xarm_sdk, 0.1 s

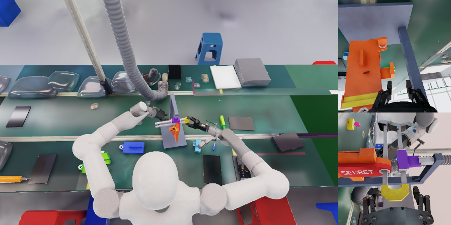R 473 -175 269, 46 89 3, -4 -1 100, 70. L 539 -37 214, 23 -60 -76, 97 23 12, 29. Camera -97 -16 1244, 55 -3 -84, -4 -100 2
right.set_servo_cartesian([473.3, -175.2, 268.8, 88.3, 1.8, 152.8])
right.set_gripper_position(842)
left.set_servo_cartesian([539.4, -36.5, 214.0, 171.2, 39.6, 97.5])
left.set_gripper_position(352)

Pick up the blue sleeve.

right.set_servo_cartesian([458.1, -202.4, 268.8, 88.4, 1.7, 152.4])
right.set_gripper_position(828)
left.set_servo_cartesian([538.4, -17.6, 214.9, 182.3, 40.4, 114.9])
left.set_gripper_position(356)
